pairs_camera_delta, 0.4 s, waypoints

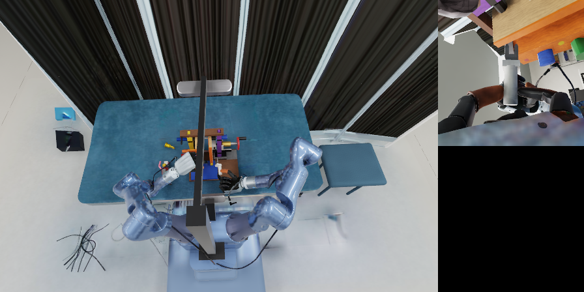R 4 126 1140, -68 -74 3, -52 50 69, 15, tips 4 103 106, -8 118 132, -13 79 74, -29 85 66, -47 88 59. L -71 94 1124, 84 15 52, 51 -54 -67, 34, tips -2 100 115, 14 132 135, 23 76 91, 36 82 75, 55 87 71. Camera 1265, -1 -48 -88

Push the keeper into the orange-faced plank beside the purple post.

R: position x=-3 y=-22 z=+60 rotation rx=+6.5 ry=+22.7 rz=-10.7 grip=-15 thumb thumb_x=+0 thumb_y=+0 thumb_z=+0 ring ring_x=+0 ring_y=+0 ring_z=+0 little little_x=+0 little_y=+0 little_z=+0 | L: position x=-158 y=+0 z=+16 rotation rx=-9.8 ry=-8.7 rz=-16.8 grip=+7 thumb thumb_x=+0 thumb_y=+0 thumb_z=-1 index index_x=+0 index_y=+0 index_z=+0 ring ring_x=+0 ring_y=+0 ring_z=+0
